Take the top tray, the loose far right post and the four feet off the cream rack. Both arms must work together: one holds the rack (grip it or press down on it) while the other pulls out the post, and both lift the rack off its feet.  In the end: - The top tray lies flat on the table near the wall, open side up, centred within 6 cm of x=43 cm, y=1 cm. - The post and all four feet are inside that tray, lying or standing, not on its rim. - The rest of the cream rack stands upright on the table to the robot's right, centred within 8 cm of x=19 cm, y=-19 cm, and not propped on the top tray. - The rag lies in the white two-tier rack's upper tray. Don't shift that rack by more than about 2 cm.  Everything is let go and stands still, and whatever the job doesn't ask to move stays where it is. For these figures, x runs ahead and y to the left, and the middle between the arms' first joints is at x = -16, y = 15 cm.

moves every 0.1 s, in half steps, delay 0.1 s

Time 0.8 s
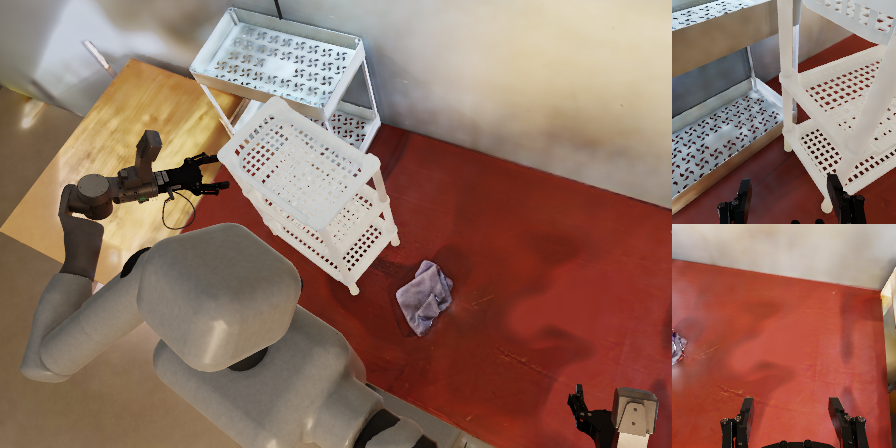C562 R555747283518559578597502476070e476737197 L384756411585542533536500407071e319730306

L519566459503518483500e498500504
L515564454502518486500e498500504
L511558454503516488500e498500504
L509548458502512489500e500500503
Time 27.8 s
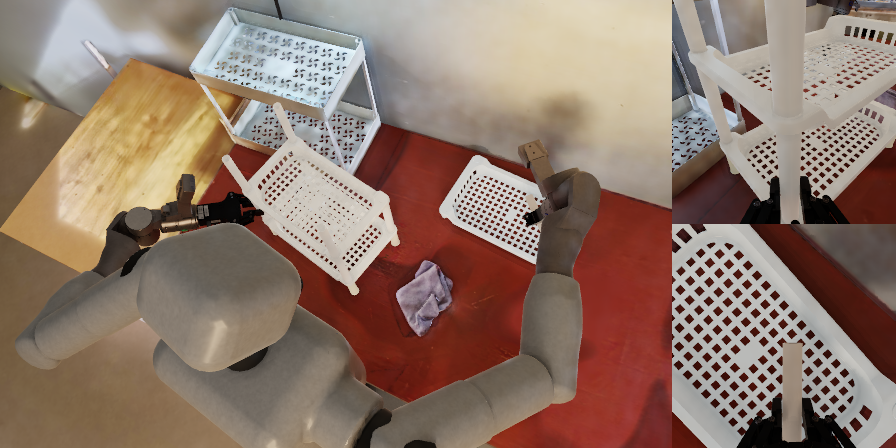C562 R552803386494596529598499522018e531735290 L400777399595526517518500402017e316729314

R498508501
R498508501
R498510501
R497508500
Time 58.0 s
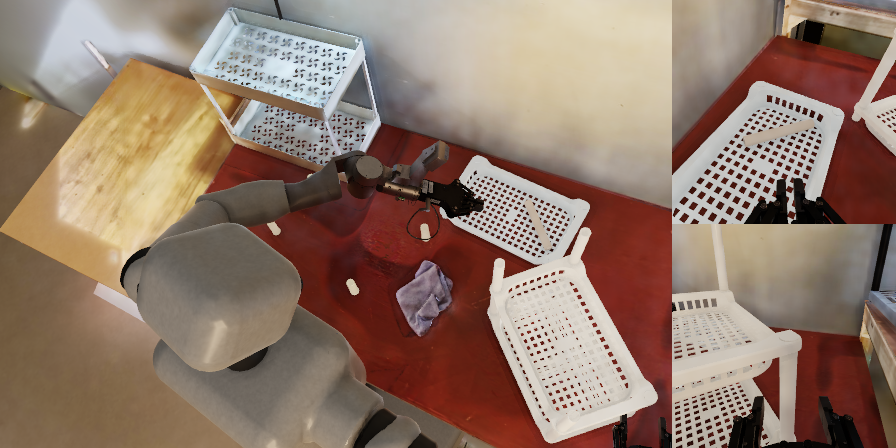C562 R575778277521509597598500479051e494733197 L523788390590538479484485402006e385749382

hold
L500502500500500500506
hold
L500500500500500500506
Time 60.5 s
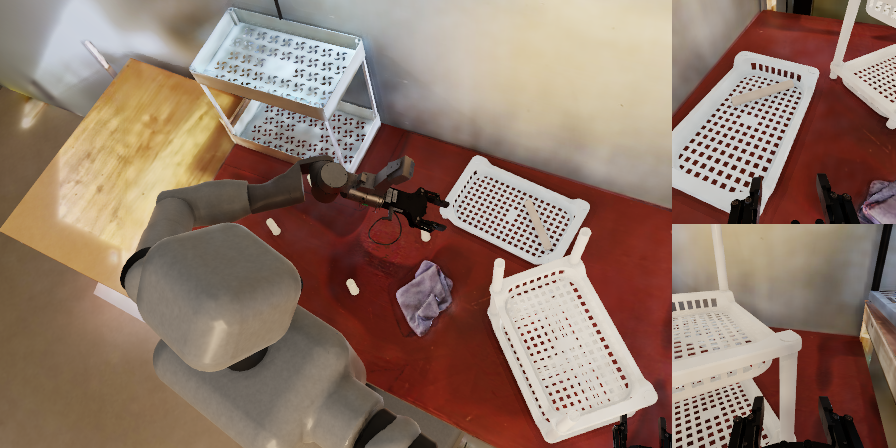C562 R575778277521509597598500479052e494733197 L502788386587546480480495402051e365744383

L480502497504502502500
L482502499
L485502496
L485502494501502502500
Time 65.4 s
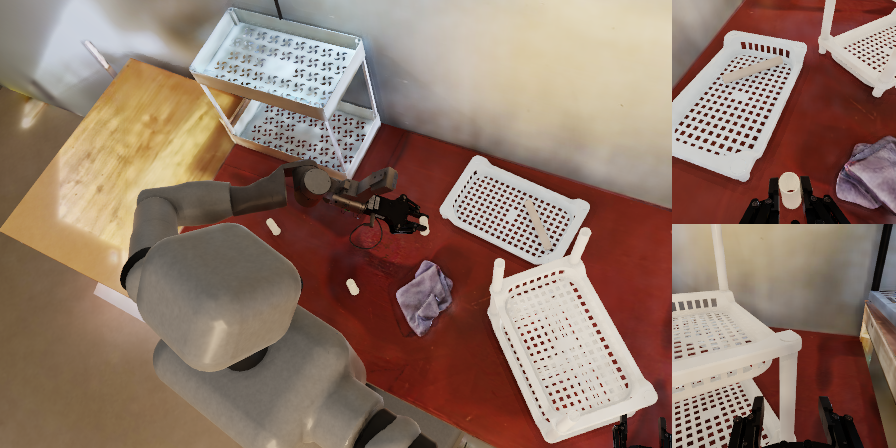C562 R575778277521509597598500479052e494733197 L491790384584551480477499403019e356740383

L502486503
L502494503
L502496503
L502496503
L502496503
L502496503
L502496503
L502496503
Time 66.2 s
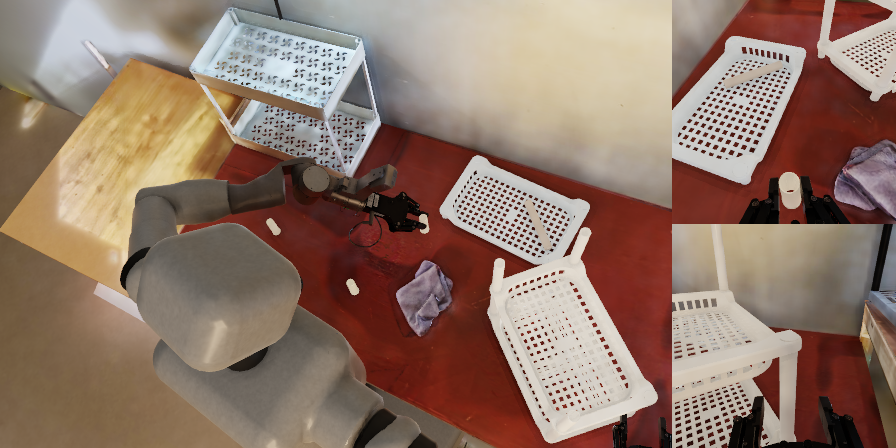C562 R575778277521509597598500479052e494733197 L491788385584550480477500403019e356740383

hold
hold
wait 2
L521498505e520502507
L568492514497504500500e567504523
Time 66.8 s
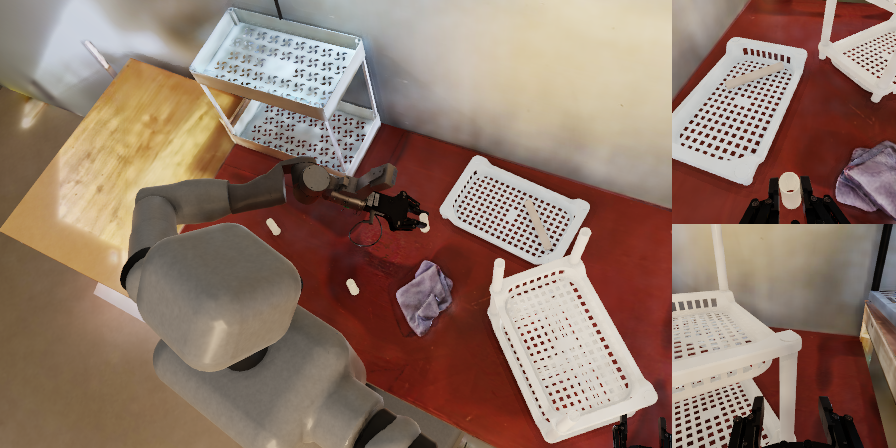C562 R575778277521509597598500479052e494733197 L492787385584550480477500403019e358740384

L603484518496508501500e605498534
L591480515498508501500e593490528
L543488508e545492514
L510500503
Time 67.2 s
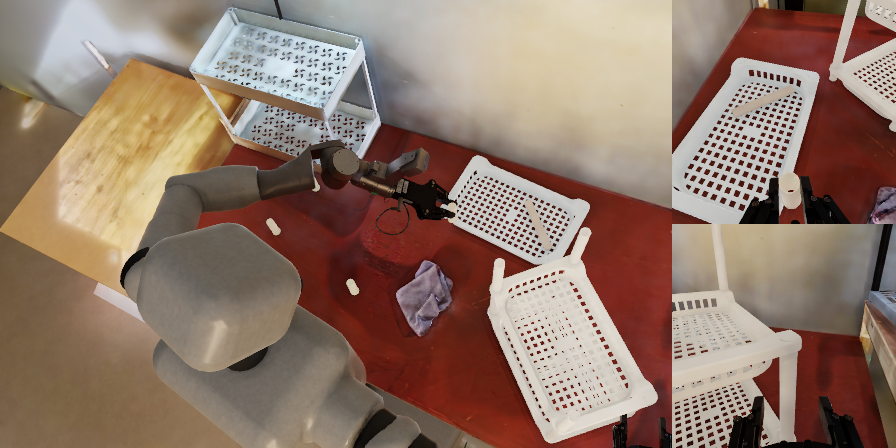C562 R575778277521509597598500479052e494733197 L508784388583550476474498404019e372739388

L499506498
L499504496
L498504497
L498504497
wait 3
L511504504500498500500e507502500
L539508519499490498500e533506501
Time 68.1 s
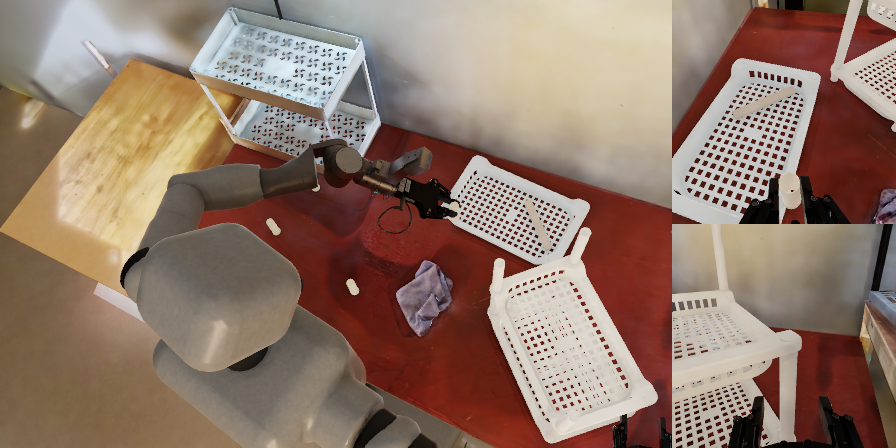C562 R575778277521509597598500479052e494733197 L509785388583550476473498404019e375739389

L577510533498482497500e567506500
L603514541499476498500e595504497
L614514543500474500500e610498491
L611512540503474500500e612492487
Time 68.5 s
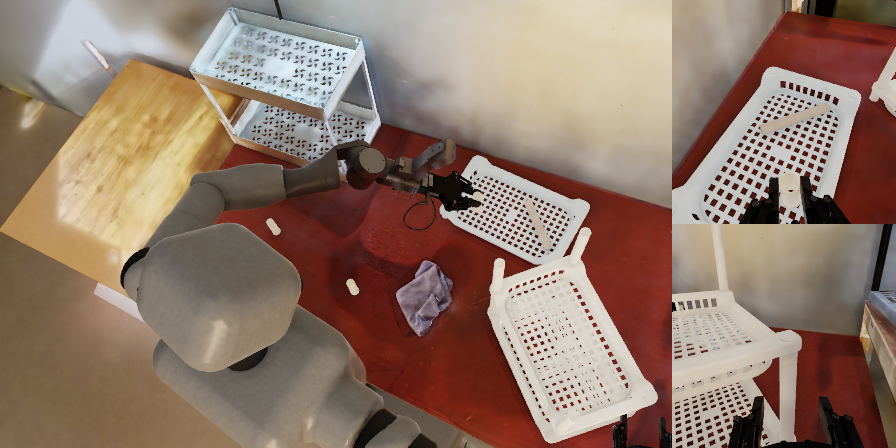C562 R575778277521509597598500479052e494733197 L524788396586549487488496401019e388740388

L599506536506476501500e603486481
L577500527506482501500e583486481
L547498517504488502500e552488486
L519498509e521494495
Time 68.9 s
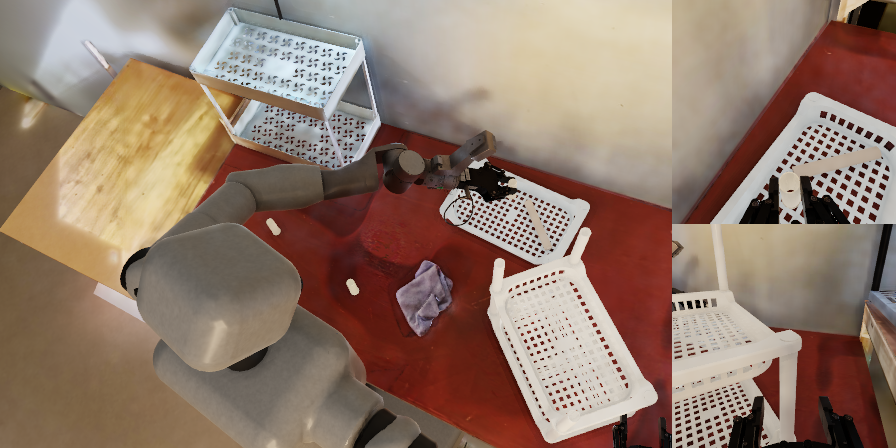C562 R575778277521509597598500479052e494733197 L542789402587550502503499400019e405738385

L504500502
hold
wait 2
L501506502
L500514500
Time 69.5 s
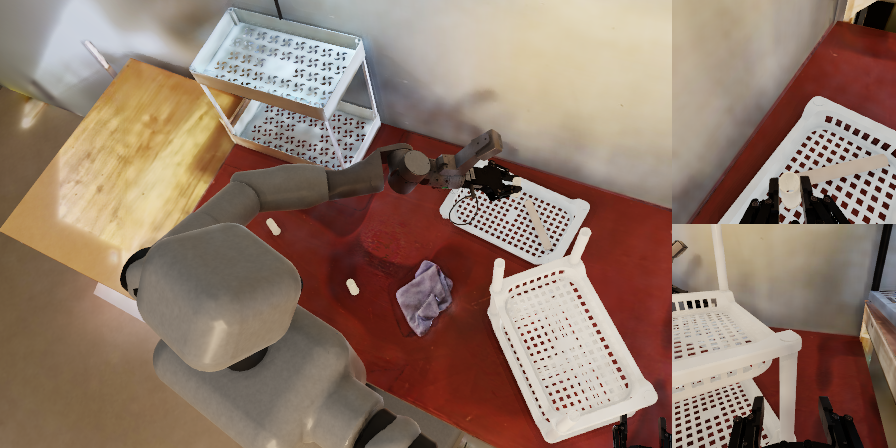C562 R575778277521509597598500479052e494733197 L543789403586550504504500400019e408738384

L499518498
L498520497
L499516498
L500514497
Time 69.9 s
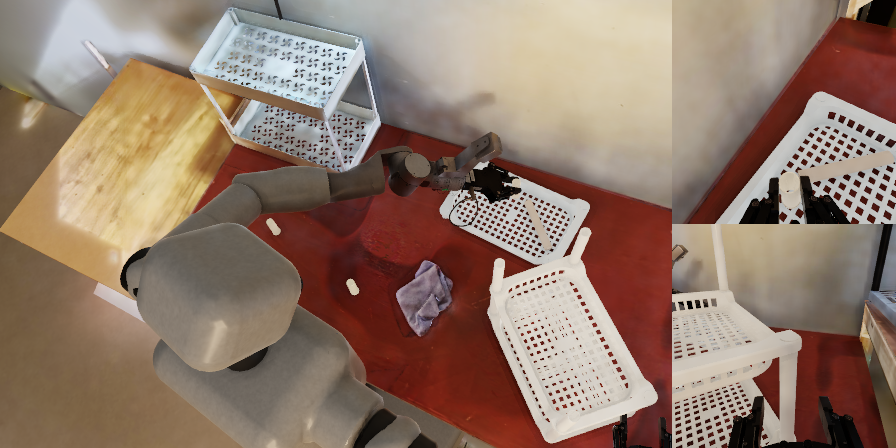C562 R575778277521509597598500479052e494733197 L543792403586550504505500400019e409739383

L500514497
L499512496
L498512497
L500510497
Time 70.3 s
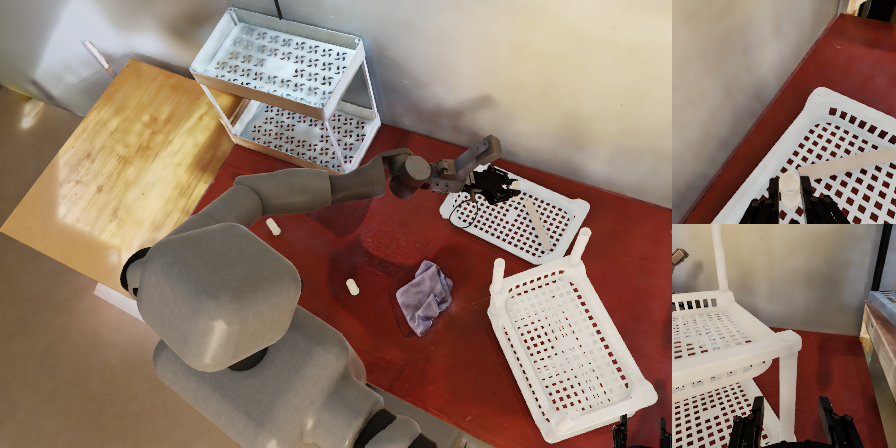C562 R575778277521509597598500479052e494733197 L543794403586550504505500400019e409739383

L500510497
L500508497
L499510498
L499510498
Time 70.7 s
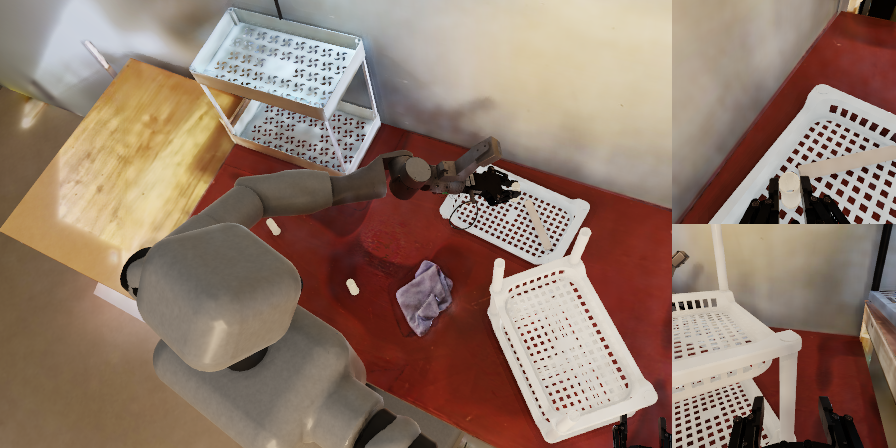C562 R575778277521509597598500479052e494733197 L543796403586550504505500400019e409740382

L499510496
L499508496
L500508497
L500508497
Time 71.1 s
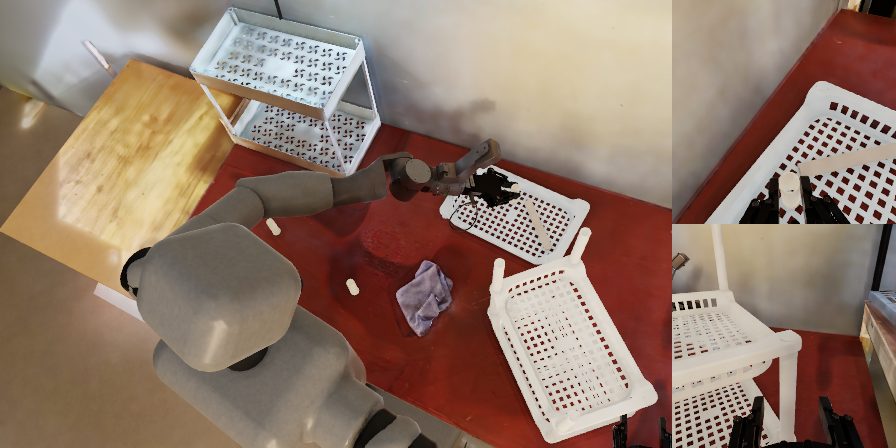C562 R575778277521509597598500479052e494733197 L543797403586550504505500400019e410740382

L500510497
L500508497
L499506498
L499502496
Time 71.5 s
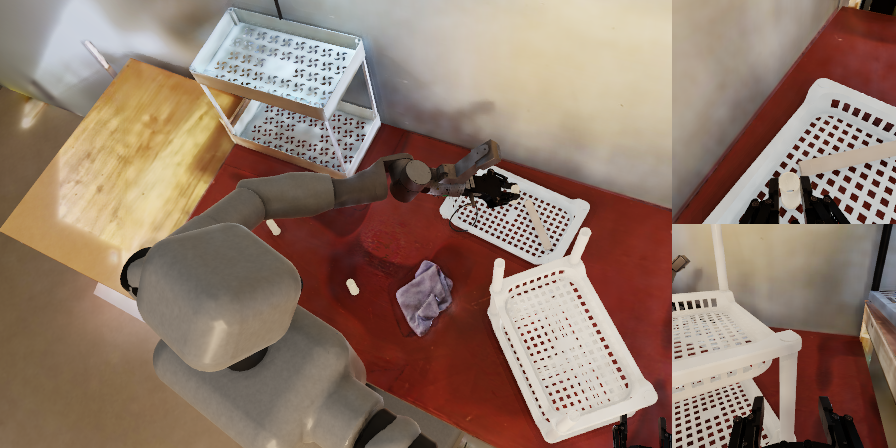C562 R575778277521509597598500479052e494733197 L543798403586550504505500400019e410740381

hold
hold
hold
L499500498500500500533
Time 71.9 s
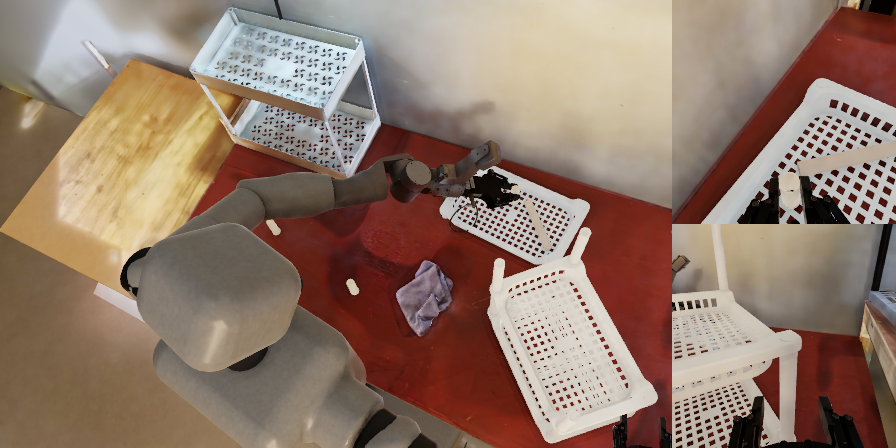C562 R575778277521509597598500479052e494733197 L543798403586550504504500400019e410741381

L498496501500500500533
L498486501500500500523
L500474503500500500506
L502464503
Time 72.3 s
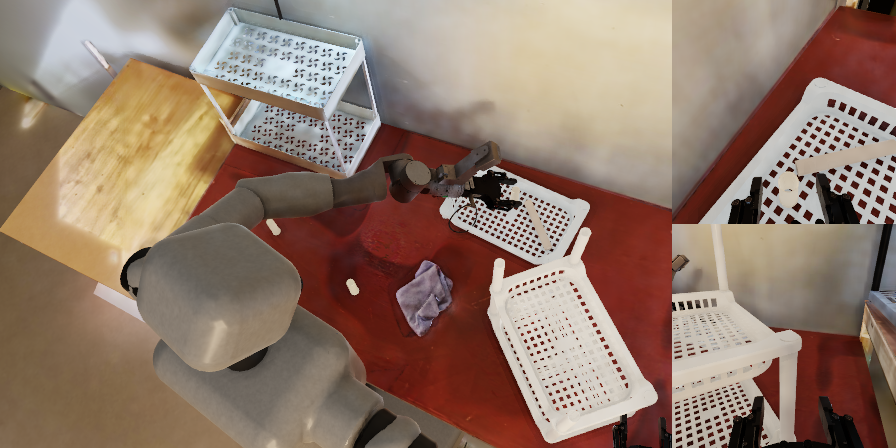C562 R575778277521509597598500479052e494733197 L543797402586551503504500400051e409740382

L501464504
L501466504
L501466504
L502468503
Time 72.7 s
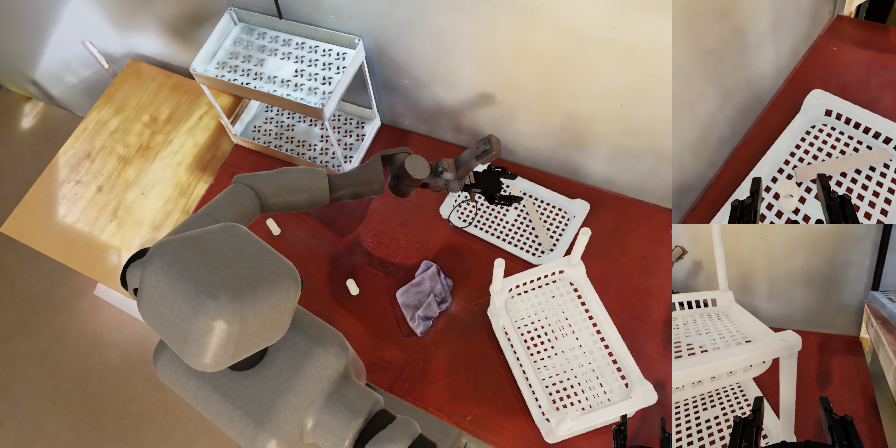C562 R575778277521509597598500479052e494733197 L543791402586551503504500400051e408739384

L502480503
L501490504
L500496503
L500496503
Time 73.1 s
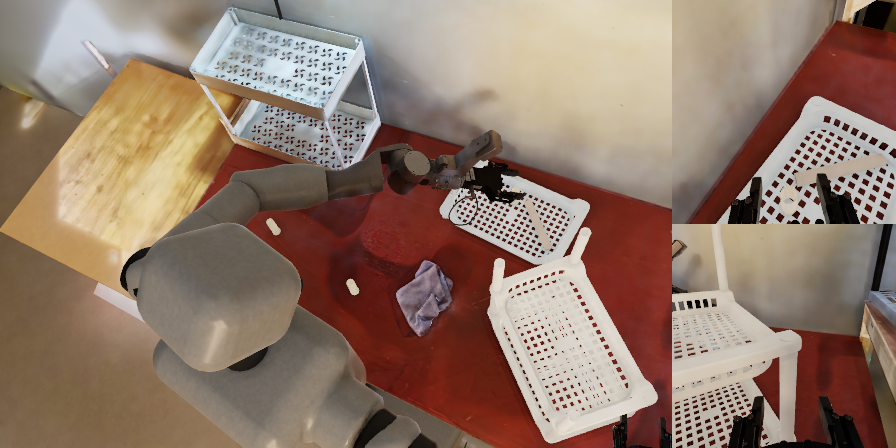C562 R575778277521509597598500479052e494733197 L543789402586551503504500400051e407738385

L500496503
L500498503
L500498503
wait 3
L497496500500502497500e494500502
L487490492502510496500e480498510
L469486481505522496500e461494519
L448484466508532494500e443488527
L425484453508542494500e427482532
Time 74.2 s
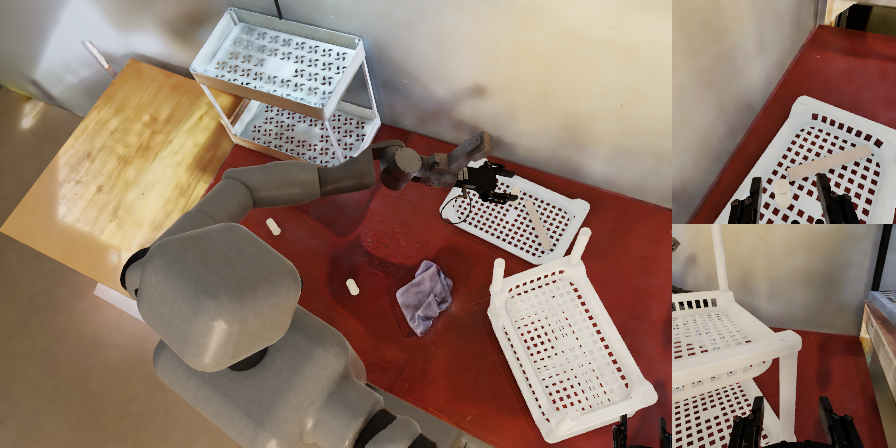C562 R575778277521509597598500479052e494733197 L539786399588548495493502400051e401737387

L398490436510550497500e414478531
L372496425511554502500e403472527
L345504411509560506500e397466522
L323512405509562508500e394462514
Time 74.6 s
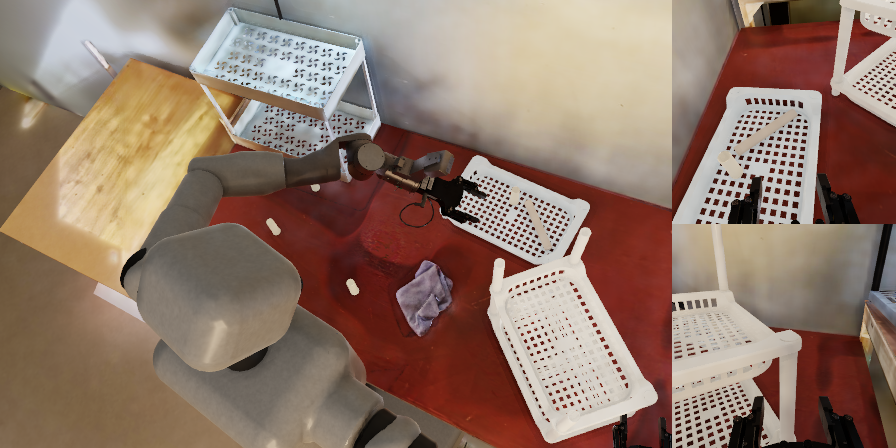C562 R575778277521509597598500479052e494733197 L517784384581548465457508410051e384732393

L305516405508562511500e395460506
L299518407506560515500e399460498
L304514416505554516500e408462491
L320510429505548516500e420464487
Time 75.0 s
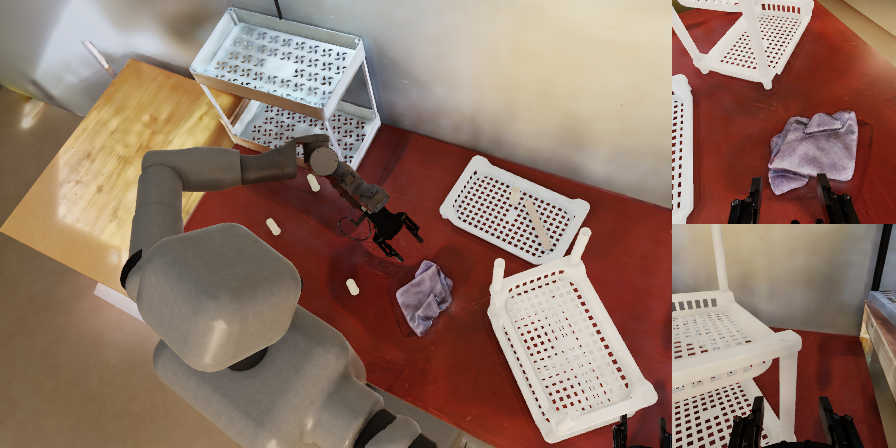C562 R575778277521509597598500479052e494733197 L477787365554556437421507439051e364724394

L346506443504540515500e435470486
L383502460501530512500e452476486
L431502477500518507500e471486491
L473502490501506502500e489494496
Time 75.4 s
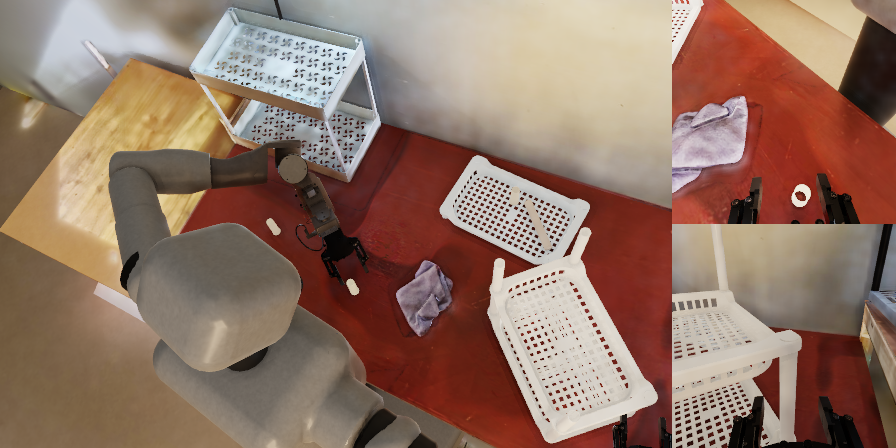C562 R575778277521509597598500479052e494733197 L449788354531561427408500461051e352719391

L492502496
hold
hold
hold
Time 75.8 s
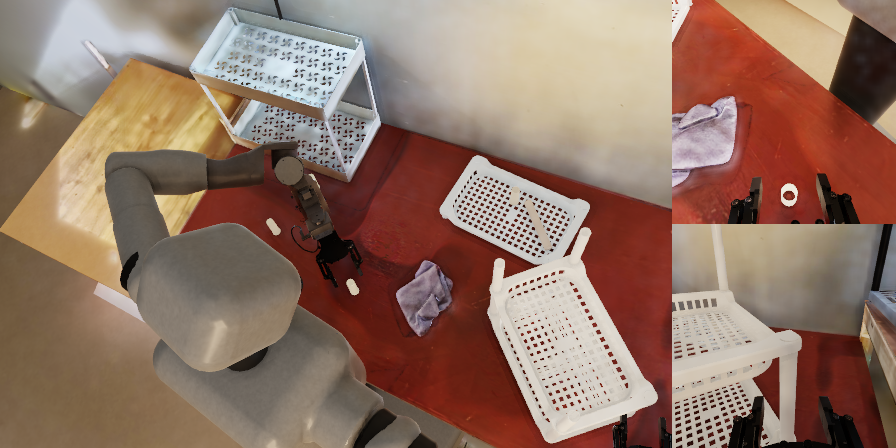C562 R575778277521509597598500479052e494733197 L447788353530562427407500462051e350718391

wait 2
L501512502500500500495
L501524502500500500495
L502530499498500501492
L500532497498500501492
L500532497500500500492
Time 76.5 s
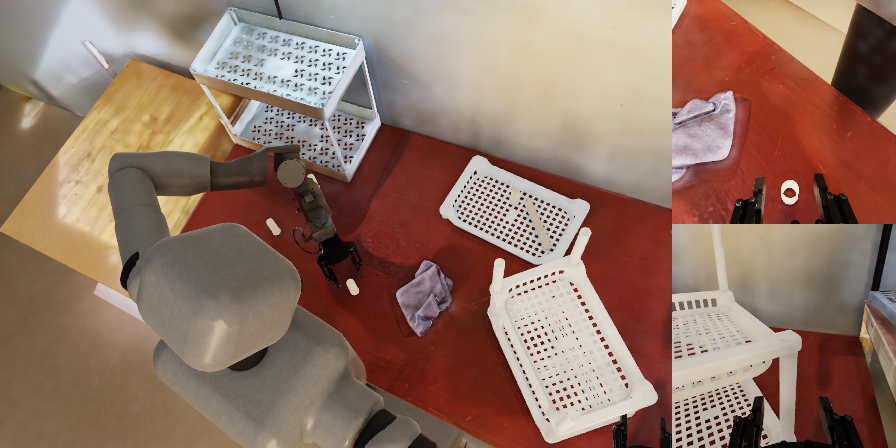C562 R575778277521509597598500479052e494733197 L447792354530562427407500462044e351720391

L500532497498500501492
L500530497498500501492e518502507
L502532499500500500492e518502507
L500520500500502500492
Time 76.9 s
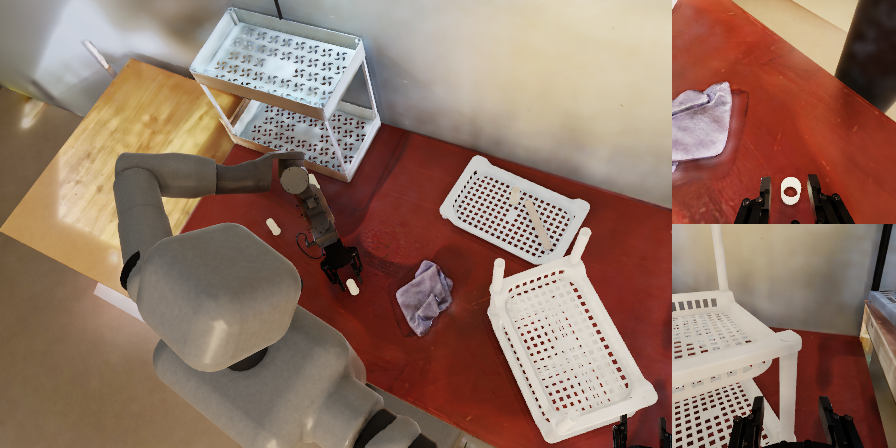C562 R575778277521509597598500479052e494733197 L447798354530562427407500462033e354721391

L500508500498500501492
L499502498498500501492
L499502498500500503492
L499502498501500502492
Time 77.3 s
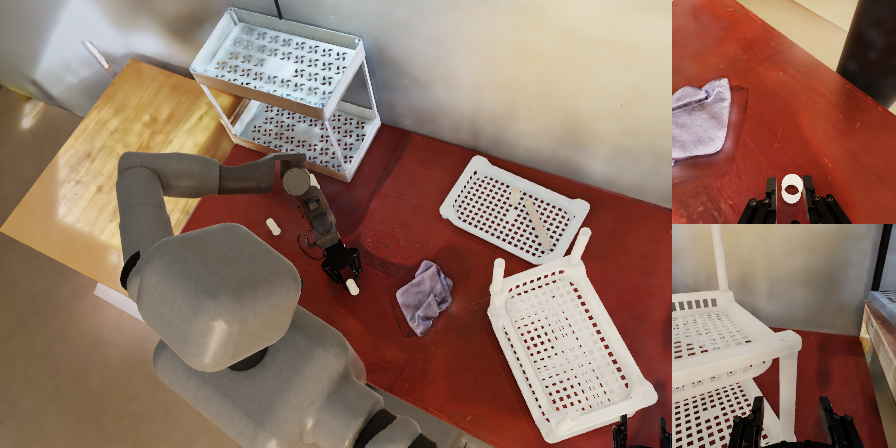C562 R575778277521509597598500479052e494733197 L447800354530562427407500462022e355721392

L500502497500500500492
L500500497500500500492
L500488500500500500495
L500478500498500501495
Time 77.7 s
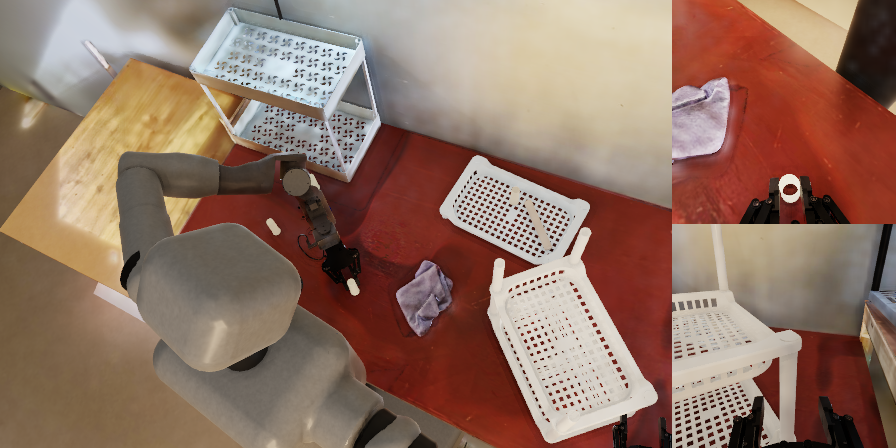C562 R575778277521509597598500479052e494733197 L447800354529562427407500462019e354721392

L501470502500500500506
L501468502
L500472500
L501472502
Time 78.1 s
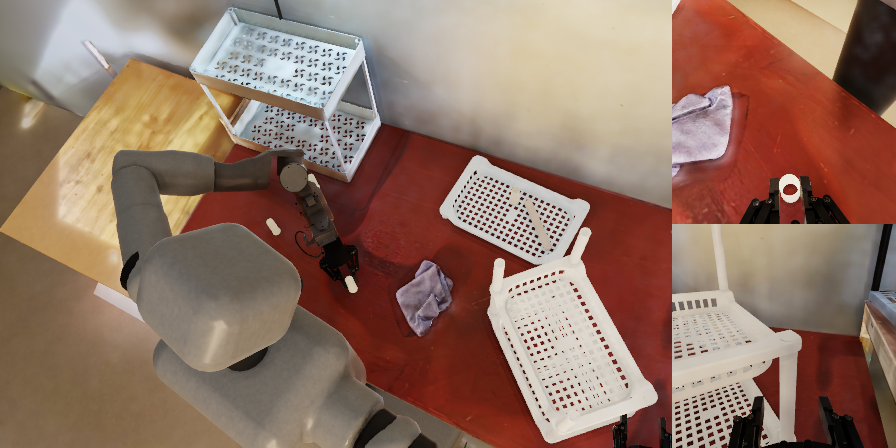C562 R575778277521509597598500479052e494733197 L447794353529562427407500462019e353719392

L501470502
L501468502e498478504
L501468502e499476506
L501474502
